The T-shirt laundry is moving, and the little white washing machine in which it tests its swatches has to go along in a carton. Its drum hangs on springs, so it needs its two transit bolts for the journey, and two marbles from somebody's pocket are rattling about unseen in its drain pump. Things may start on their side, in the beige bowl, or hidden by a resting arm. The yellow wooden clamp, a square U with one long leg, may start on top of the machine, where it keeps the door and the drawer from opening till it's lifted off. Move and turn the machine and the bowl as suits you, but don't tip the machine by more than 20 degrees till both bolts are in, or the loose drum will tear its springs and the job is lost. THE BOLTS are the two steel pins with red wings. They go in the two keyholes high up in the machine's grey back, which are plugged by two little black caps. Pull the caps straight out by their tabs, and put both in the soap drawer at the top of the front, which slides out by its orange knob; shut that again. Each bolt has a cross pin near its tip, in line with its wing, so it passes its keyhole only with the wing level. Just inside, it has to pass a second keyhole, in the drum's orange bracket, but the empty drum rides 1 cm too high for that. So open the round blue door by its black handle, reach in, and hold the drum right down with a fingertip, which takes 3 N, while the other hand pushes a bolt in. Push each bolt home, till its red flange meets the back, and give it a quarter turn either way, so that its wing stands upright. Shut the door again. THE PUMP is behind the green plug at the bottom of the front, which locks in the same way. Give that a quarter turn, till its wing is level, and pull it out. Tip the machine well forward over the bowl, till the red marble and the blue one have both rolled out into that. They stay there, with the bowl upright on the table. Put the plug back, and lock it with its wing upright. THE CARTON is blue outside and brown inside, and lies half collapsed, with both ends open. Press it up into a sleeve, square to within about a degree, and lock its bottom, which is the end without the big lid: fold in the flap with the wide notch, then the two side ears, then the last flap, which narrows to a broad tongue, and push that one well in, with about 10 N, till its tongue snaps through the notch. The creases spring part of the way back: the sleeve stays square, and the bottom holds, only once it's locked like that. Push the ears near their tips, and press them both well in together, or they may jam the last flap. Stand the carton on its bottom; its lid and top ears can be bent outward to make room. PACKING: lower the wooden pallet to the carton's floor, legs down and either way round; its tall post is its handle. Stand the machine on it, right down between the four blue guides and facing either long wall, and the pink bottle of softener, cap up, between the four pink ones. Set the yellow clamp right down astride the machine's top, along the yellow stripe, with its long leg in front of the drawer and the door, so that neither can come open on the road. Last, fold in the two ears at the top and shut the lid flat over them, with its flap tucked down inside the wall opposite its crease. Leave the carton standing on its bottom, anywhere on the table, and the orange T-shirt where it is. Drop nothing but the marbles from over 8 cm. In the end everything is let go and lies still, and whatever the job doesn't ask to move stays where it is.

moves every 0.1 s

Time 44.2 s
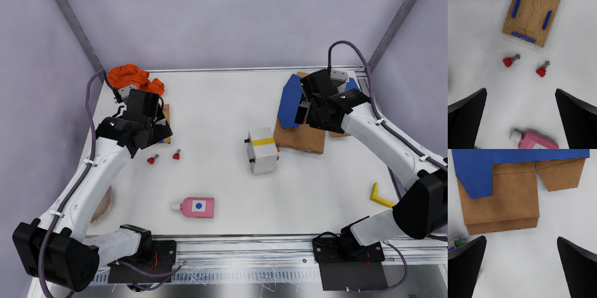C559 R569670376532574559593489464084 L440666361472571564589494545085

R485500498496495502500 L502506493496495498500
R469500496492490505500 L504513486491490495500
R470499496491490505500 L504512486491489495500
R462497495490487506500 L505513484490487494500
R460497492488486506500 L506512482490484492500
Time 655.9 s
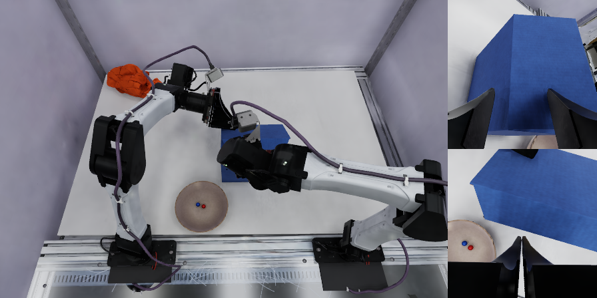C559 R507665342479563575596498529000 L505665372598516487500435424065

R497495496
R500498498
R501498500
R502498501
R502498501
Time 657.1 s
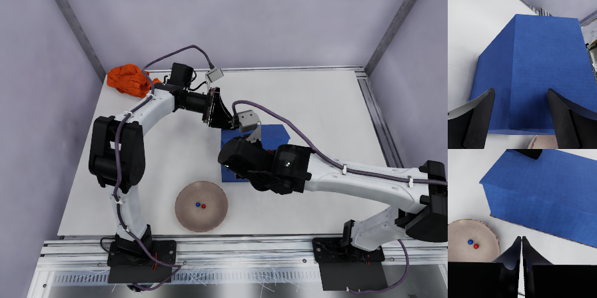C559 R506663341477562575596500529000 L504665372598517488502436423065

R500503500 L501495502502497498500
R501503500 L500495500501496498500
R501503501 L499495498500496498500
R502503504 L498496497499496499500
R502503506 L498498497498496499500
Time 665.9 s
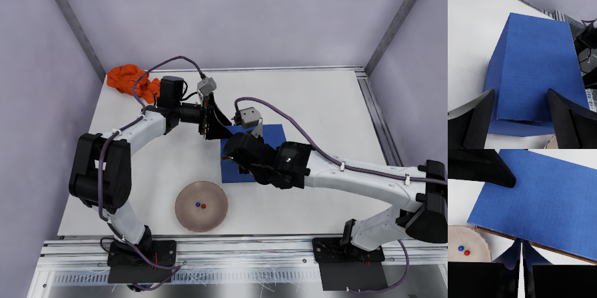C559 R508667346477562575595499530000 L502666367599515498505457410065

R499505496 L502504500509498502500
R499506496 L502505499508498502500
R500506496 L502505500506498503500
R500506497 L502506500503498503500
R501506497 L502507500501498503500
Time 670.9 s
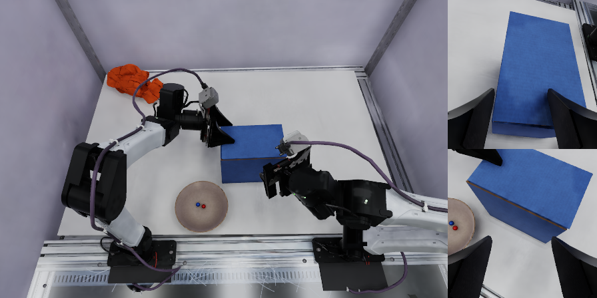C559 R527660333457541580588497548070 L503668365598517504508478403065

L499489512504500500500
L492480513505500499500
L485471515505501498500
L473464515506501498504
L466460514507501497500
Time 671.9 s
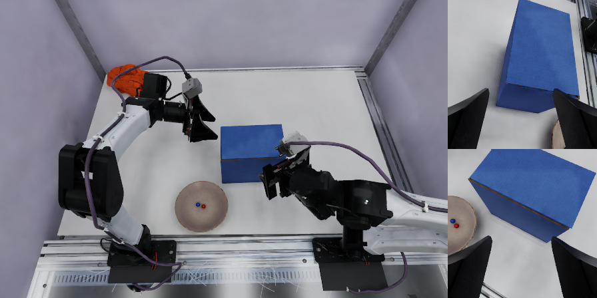C559 R527660332456542579587497550070 L489664367597524505511473404079

L482468505512504493500
L486469506511504493500
L487473507510503493500
L488476508509503493500
L487477509510502492500
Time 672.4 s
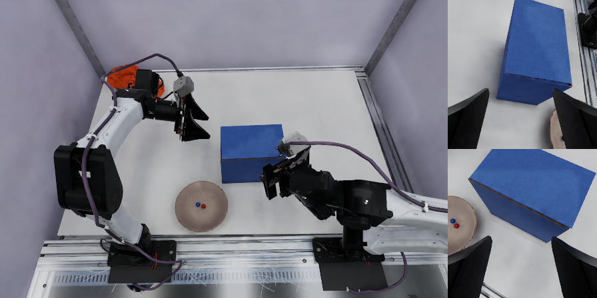C559 R527660332456542579587497550070 L485661366597524503509474404079

L488476510510502492500
L491476510510502492500
L494475511510501492500
L497476511510501492500
L497476511510501492500
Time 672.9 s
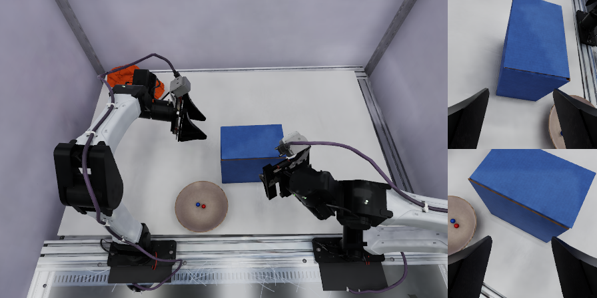C559 R527660332456542579587497550070 L483661366597525502509474404079

L497476512510501492500
L497476512510500492500
L498478512509500492500
L500485508507501494500
L501489504505501496500
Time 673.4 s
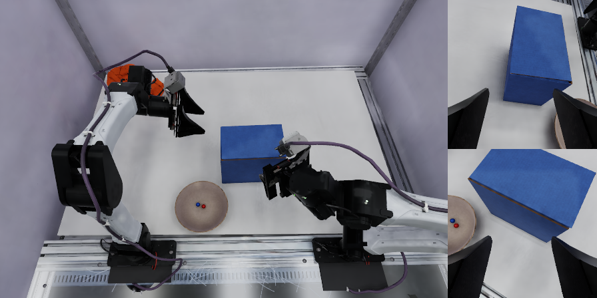C559 R527660332456542579587497550070 L482656368598519503507480402079

L501493502503501498500
L500498501
hold
hold
L500503500
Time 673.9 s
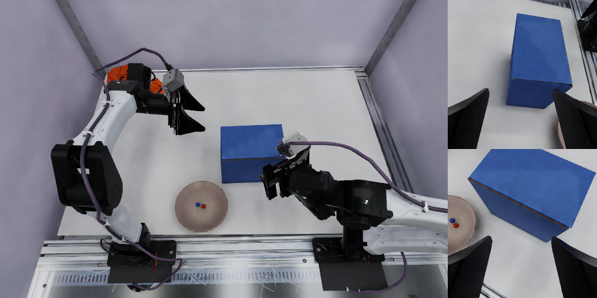C559 R527660332456542579587497550070 L482654369599517503506483402079

L500503499
L499503500
L499503499
L500503499
L500503500
L500502500
L500502500
L500502500
L500502500
L500502500
L500502500
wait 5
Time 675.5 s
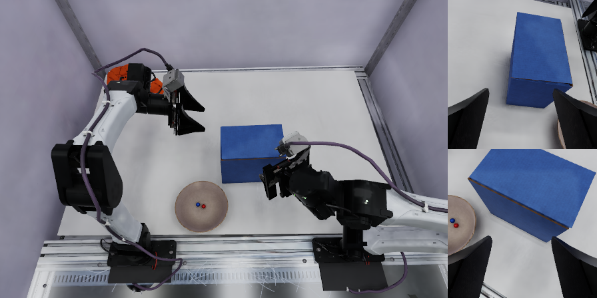C559 R527660332456542579587497550070 L482655369598517503506483402079

done
